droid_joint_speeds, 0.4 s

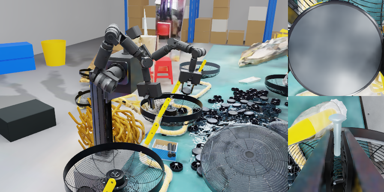R joints 63 86 110 113 -28 34 146, 336 -231 185, 20 0 -98, -93 33 -19, 5. L joints -35 94 57 -50 24 -90 -133, 485 181 176, -17 8 -98, -96 -25 15, 65. Torso joints 479. Base. Head 0 60. Camera 785 -1783 849, -29 89 -34, 95 31 0

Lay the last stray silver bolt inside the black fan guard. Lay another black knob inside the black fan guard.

[0.00, 0.09, 0.09, -0.10, 0.07, 0.07, 0.03, 1.00, -0.09, 0.04, -0.08, -0.27, 0.03, 0.18, -0.18, 0.72, 0.000, 0.000, 0.000, 0.000, 0.00, 0.00]
